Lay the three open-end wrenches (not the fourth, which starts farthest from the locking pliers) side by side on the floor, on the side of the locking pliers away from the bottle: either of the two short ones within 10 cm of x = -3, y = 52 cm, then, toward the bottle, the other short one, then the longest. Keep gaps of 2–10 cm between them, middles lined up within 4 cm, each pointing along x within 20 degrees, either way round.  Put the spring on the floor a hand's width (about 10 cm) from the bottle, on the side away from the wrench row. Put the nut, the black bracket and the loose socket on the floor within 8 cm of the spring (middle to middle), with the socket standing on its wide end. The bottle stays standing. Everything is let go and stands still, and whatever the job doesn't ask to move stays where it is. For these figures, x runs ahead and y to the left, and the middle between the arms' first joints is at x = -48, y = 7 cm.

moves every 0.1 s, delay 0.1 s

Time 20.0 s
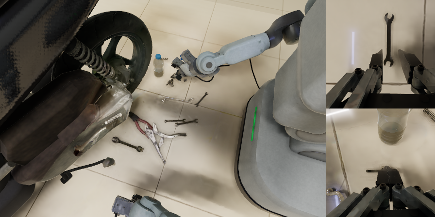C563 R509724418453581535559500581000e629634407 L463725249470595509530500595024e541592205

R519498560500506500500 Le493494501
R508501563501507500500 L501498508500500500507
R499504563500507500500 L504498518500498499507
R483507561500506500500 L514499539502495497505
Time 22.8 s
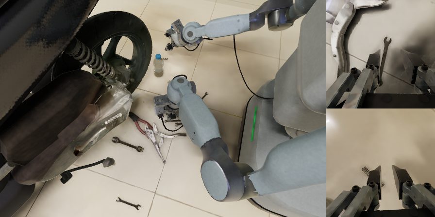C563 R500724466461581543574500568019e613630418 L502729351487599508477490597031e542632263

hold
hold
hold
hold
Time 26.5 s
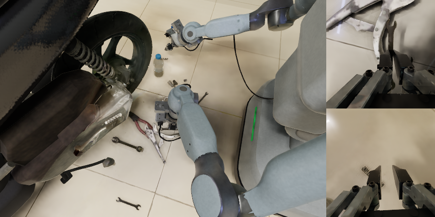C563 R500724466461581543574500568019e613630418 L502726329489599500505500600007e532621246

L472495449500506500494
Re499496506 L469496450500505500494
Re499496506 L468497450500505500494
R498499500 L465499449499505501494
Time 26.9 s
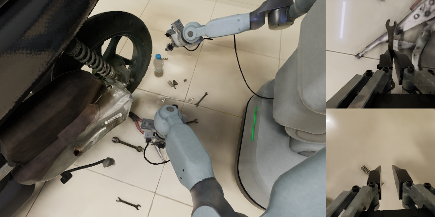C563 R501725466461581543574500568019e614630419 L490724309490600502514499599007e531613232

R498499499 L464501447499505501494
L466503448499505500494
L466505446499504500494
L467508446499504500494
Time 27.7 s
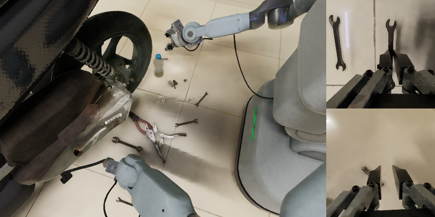C563 R500724466461581543574500568019e615628421 L463730271490599505530498595007e526600223

R511499486500490498513e516490516 L490526478498500500494
R522501474499482496509e528483524 L498523495e489504516
R527501464499476495500 L500517495e490499512
R531502459499473495500 L498508494
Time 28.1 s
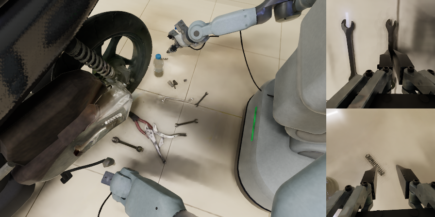C563 R506723457455583533556498583031e622623427 L460739266491599504531499595007e523601227

R531501457498472495500 L498505497
R533502458499473494500 L499503500500500500518
R532502458499473494500 L499502499500500500518e492493504
R532505456498472494500e505470524 L500493499499500500514e492487498
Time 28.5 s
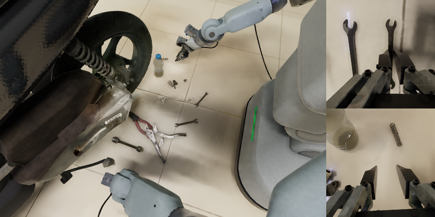C563 R519724438452587510515497599031e631611438 L460740265490599504530499595021e521599228

R533506459499473494500e500471522 L500485498499501500505
R531508462499473495500 L502474500
R529510461498474495500 L504468499
R523510472499481495500 L504471502
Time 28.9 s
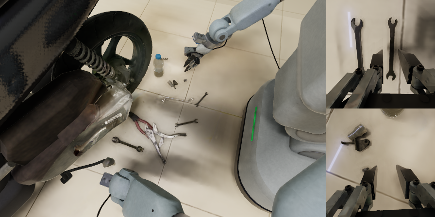C563 R530727424458590493480499598031e632603443 L461731263490600503530500595023e520593224

R515508480499486497500 L505478505e497478490
R507504490500493499500 L504489503e495485496
R503502499 L500496499
hold
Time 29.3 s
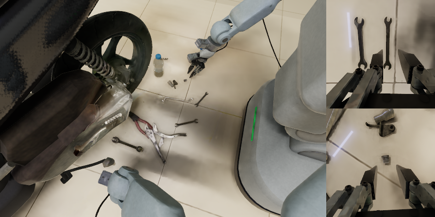C563 R533729418461591487469500595031e631602445 L462725265491599504531499595023e520588221

hold
hold
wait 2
R492500496500502501488
R483500492499504502488
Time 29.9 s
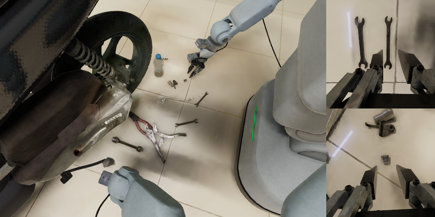C563 R533729419461591489470499595028e630604444 L462726265491599504531500595023e520588221

R473500485498506504492
R467499485498507505500
R474499487498506504500
R475504489499506504500
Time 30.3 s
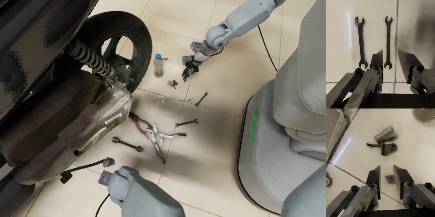C563 R522729413455589490478500597020e627610440 L462726265491599504531500595023e520588221

R471511488499506504500
R480508489499504503500e486511492
R491511499e489505496
R499520502
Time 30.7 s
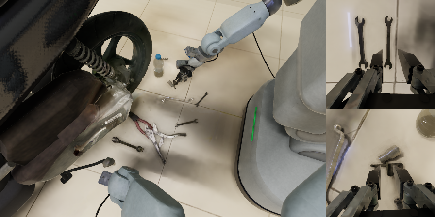C563 R514732411450587492484499599020e623615436 L462726265491599504531500595023e520588221

R501519499
R501514498
R499508500
R499505498
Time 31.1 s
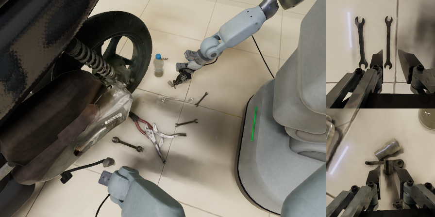C563 R515738411451587493484499599020e621617434 L462726265491599504531500595023e520588221

R499502498499500500480
R499501498499500500480
R499501498500500500489
R498500498
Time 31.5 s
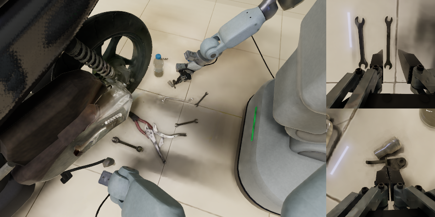C563 R514739411451587492484500599003e621617434 L462726265491599503531500595023e520588221

R499500498
hold
R500493500
R500485500
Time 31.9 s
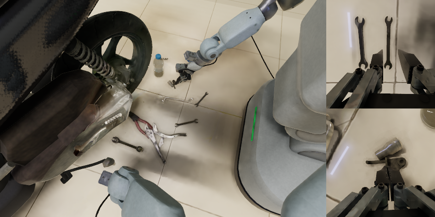C563 R514738410451587492484500599003e622616435 L462726265491599503531500595023e520588221

R503474502
R508468502
R511475501
R512482500
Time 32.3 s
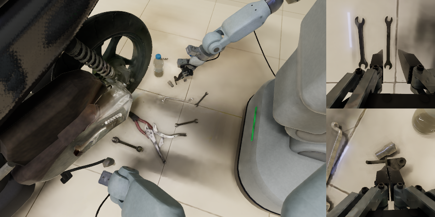C563 R517728411451587492484499599003e625612438 L462726265491599503531500595023e520588221

R509492500e505489508
R503497501e500494505
hold
hold
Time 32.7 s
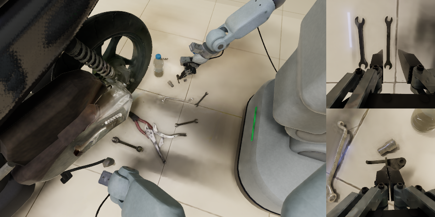C563 R519726411451587492484500599003e627609441 L462726265491599503531500595023e520588221

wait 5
R499498509500504500499
R498497518500508500499
R495496535500515500499
R494496546500520500499 Le493492504
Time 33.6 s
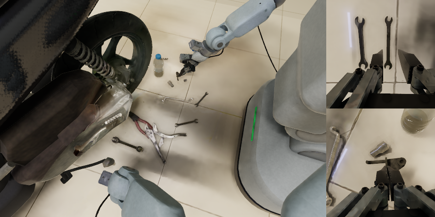C563 R518725418450587498496500600003e628609440 L462726265491599503531500595023e520587221

R490497555500523500499 Le491490505
R488499557500525500499
R484502557500525500499 L506500510500498501500
R481504555500525500499 L513500516500497501500
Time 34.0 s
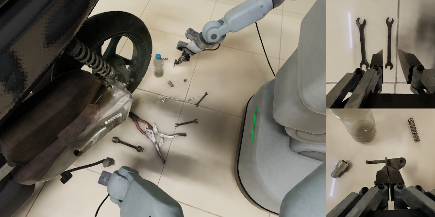C563 R514724441453587515531500595003e626612437 L462725265489599502529501596023e519586221

R474507553500526500499 L526500532501496500500
R469509551500526500499 L533499540500494500500e497500504
R467514545500525500499e451519478 L541499550501493500500e496505507
R466516542500524500499e443515476 L543499553501493501500
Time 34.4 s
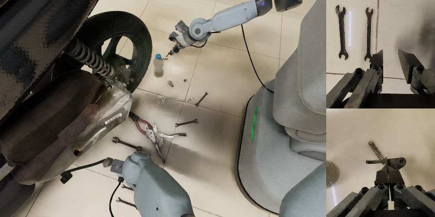C563 R503728462461587531563501577003e614620430 L473724279487599501520501598023e519588223

R477521527501515499499 L545500553501493501500
R489525515500508499499 L546501553501493500500
R500523507500503499499 L546501552501493500500
R501517503 L545501550500493500500e503528522
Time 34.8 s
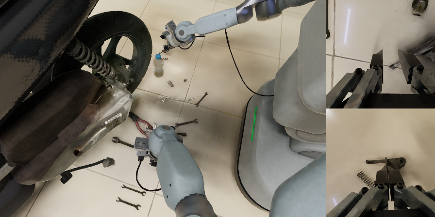C563 R497736470466587537574500567003e599624424 L489724300483599501509501600023e519596229

R500510501 L546502550500493500500e505532525
R499507499 L546503551501492500500
R499503499500500500518 L545505550500492500500
R500502498500500500518 L544506548499493500500
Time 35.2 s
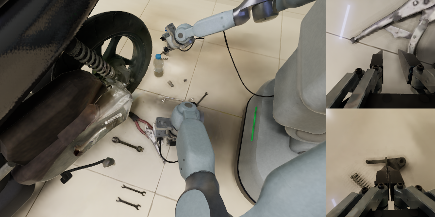C563 R497739470467587537574500567005e597624423 L506724320481598499496500600023e522608241

R500494498500499500514 L544508548499493500500e510532542
R501486497 L542509545499492501500e514531543
R505475494 L542512543500492500500
R508469489 L539513540499494500500
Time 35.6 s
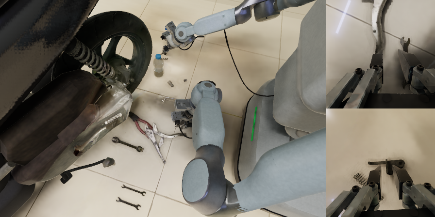C563 R498733470467587538574499567019e600623425 L523726341480598498485499599023e527620257

R507473487 L528512527498496501500
R505481488 L520510518498497501500
R504492492 L509507504
R502498496 L504504499
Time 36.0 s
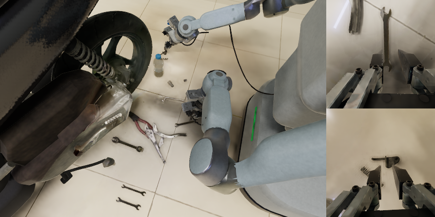C563 R499724467466586537574500567019e607622428 L531728351480598497479499598023e531626268

R502501498 L501503495
R502502500 L501503495
R502502500 L501502495
R502502499 L500501498
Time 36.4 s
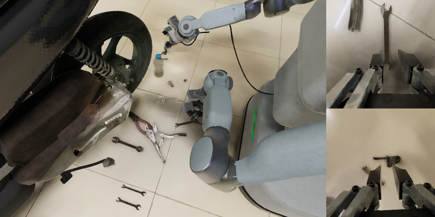C563 R500724466466586537574500568019e608622428 L532729349480598495479500598023e531626269

R502501499
hold
hold
hold
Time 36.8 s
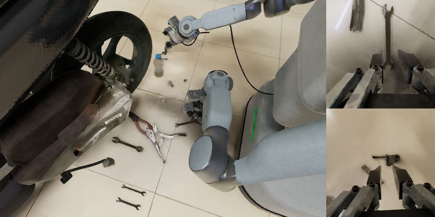C563 R500724466466587537574500568019e608622428 L532729349479598495479500598023e531626269

hold
L496508498501499500500
L491516496500498500500
L493521493
L497522496
L501517498
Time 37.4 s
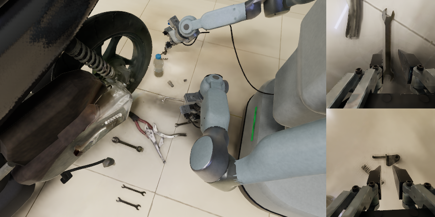C563 R500724466466587537574500568019e608622428 L528736349479598495478500597023e532626270

L502513497
L502508499
L502506499
L502504499500500499476
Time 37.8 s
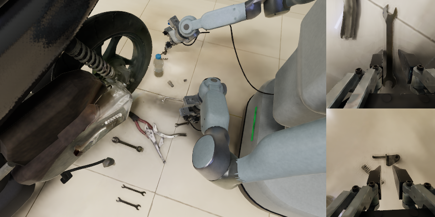C563 R500724466466587537574500568019e608622428 L528740348479598495477500597019e534628271

L502503499500500499476
L502502499500500499486
L502502499500500500491
L502495499500500500491
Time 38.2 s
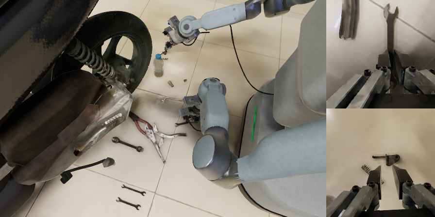C563 R500724466466587537574500568019e608622428 L528740348479598495477500597010e534627271

L502488499500500500491
L504476501
L504468503
L506473505
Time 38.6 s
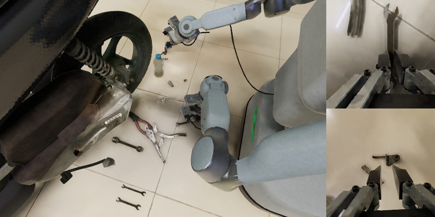C563 R500724466466587537574500568019e608622428 L530732348480598494477501597010e532626269

L507480505
L505490502
L501496501
hold
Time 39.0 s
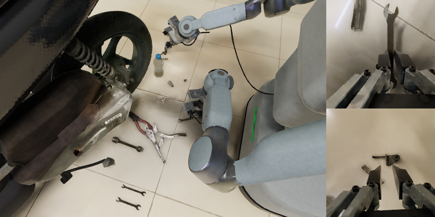C563 R500724466466587537574500568019e608622428 L532728349480598495477500597010e530625268

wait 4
L494499492500502500491
L488497485500504500491
L476495471500506500491
L469494464500508499491
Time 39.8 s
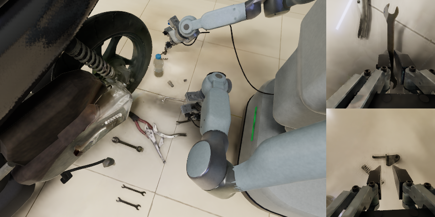C563 R500724466466587537574500568019e608622428 L527727343479598496483500599010e528621261

L462494456500508500491
L461493456501509500491
Re497495505 L461495454500510500491
Re497495505 L461496454500509500491
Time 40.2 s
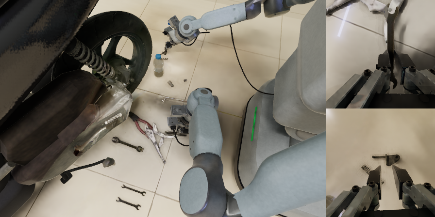C563 R501725466467587536574500567019e608622428 L510725324479598499496500600010e523612244

R498499501 L461497453500509500491e504478460
R498500500 L460498452500509500491e508480462
L461502453500508500491
L460504451500509500491
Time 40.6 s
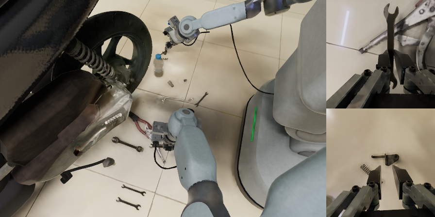C563 R500724466467587537574499568019e608621429 L494724306480598503511500599010e523602229

L457506449500509501491
L458509448499508501491
L461514449499508500491e505493489
Re498495505 L461516450499508500491e503497494
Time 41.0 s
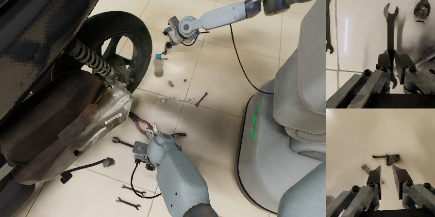C563 R500725466466587537574500568019e608621430 L476727289480598507526499597010e523596223

R506499494500495500513e506492510 L473523462499504500491
R511498487500490499513 L484528476498502500491
R521501473499482497509 L495525492
R527501462499476497500 L501519496
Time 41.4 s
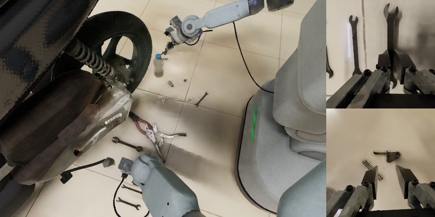C563 R503724461462587532563500577031e613617434 L468736279480598507531500595010e524598224

R533501459499474497500 L501512496
R533502456499473497500 L501509499
R533502456499472497500 L501505499500500499517
R534503456499473496500 L502503499500500499518
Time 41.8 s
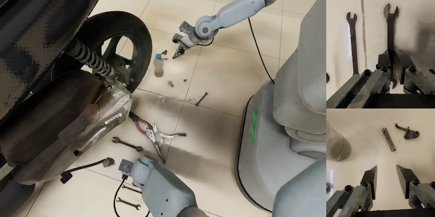C563 R514723445456588515529498596031e623608441 L467739279480598506531500595011e523599225

R535505458499473496500 L502492499500500500514
R534506457499473496500 L503481499500500500505
R534509460499474496500 L505465500501500500540e500476481
R530511461498475497500 L507454502501500500540e503471476
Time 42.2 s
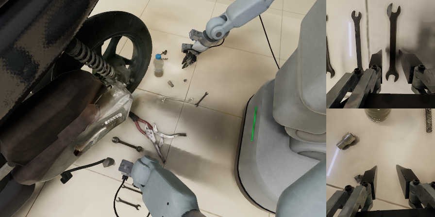C563 R528726426458591495485499599031e627600446 L469730276480598505530501595046e524594221

R523510471499481498500 L507460503501501500540
R518509480499486498500 L507471506501501499540
R509504489499493499500 L505486504501501499535
R503501498 L501495503501500500522
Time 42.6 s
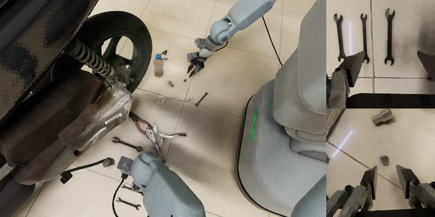C563 R533729418462591487468500595031e627599447 L470720277480598506531500595093e525588215

L502500501500500500508
hold
hold
hold
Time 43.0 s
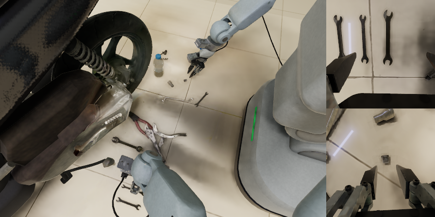C563 R533728418462592487468500595031e627599447 L470720277480598506531500595101e525588215

hold
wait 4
R493507497500495500500
R486514494500490500500
R487519495500493500500
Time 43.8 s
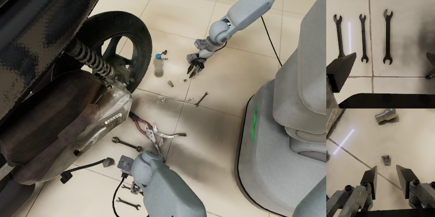C563 R531731417463591484461500592031e624601446 L471720277480598506531500595101e525588215

R492523499500497500500
R499520500
R501514501
R501509501
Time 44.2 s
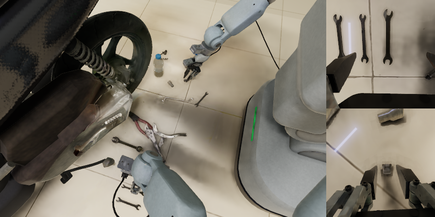C563 R529738417463591483459500591031e620605444 L471720277480598506531500595101e525588215

R500507499
R500504498500499500469
R500501498500499500469
R500500498500500500480
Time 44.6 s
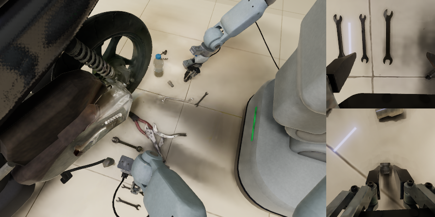C563 R529739417463591483459500591015e619606443 L471720277480598506531500595101e525588215

R501500498500500500487
R501501499500500500487
R501501500500500500487
R501493500
R500486499
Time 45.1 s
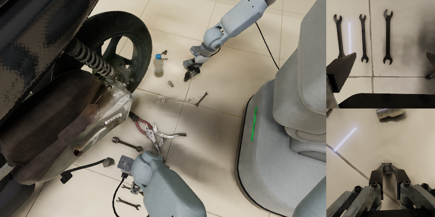C563 R529738417463591483459500591015e621604445 L471720277480598506531500595101e525588215

R503476502
R506469504
R508474505
R509482503
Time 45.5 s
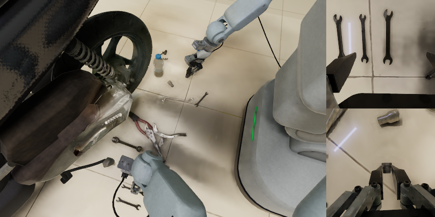C563 R531728418463591483459500591015e624599448 L471720277480598506531500595101e525588215

R507492501
R503497501
hold
hold
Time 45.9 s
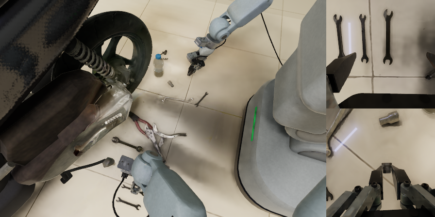C563 R533727418463591483458500591015e626597449 L471720277480598506531500595101e525588215

hold
hold
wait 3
R494498509500501499490
R489496518500503499490
